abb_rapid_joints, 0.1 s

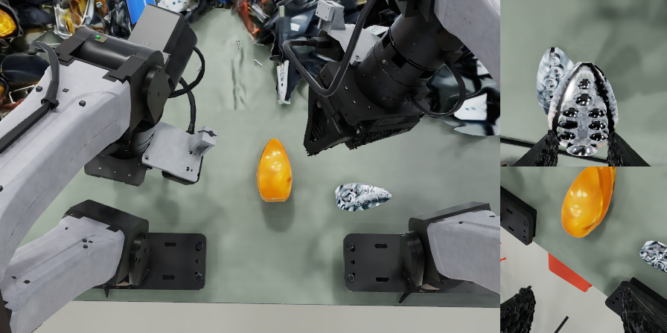R joints 15 78 55 -84 -31 -11, 123 -61 137, -37 43 -82, 25 -81 -54, 55. L joints -19 67 31 -62 -19 79, 131 198 45, -1 34 -94, -99 15 7, 32. Camera -36 2 704, 22 4 -97, 1 -100 -4
T_ROB_R: MoveAbsJ [15.3,78.0,55.1,-83.7,-30.5,-11.0], vmax, fine, tool0;
T_ROB_R: g_MoveTo 55.0;
T_ROB_L: MoveAbsJ [-18.5,67.2,31.3,-61.7,-18.8,78.7], vmax, fine, tool0;
T_ROB_L: g_MoveTo 32.0;

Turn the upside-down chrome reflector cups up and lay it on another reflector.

T_ROB_R: MoveAbsJ [27.2,69.7,48.1,-75.1,-14.9,-29.7], vmax, fine, tool0;
T_ROB_R: g_MoveTo 55.8;
T_ROB_L: MoveAbsJ [-18.4,67.7,29.9,-57.4,-24.0,76.0], vmax, fine, tool0;
T_ROB_L: g_MoveTo 29.6;
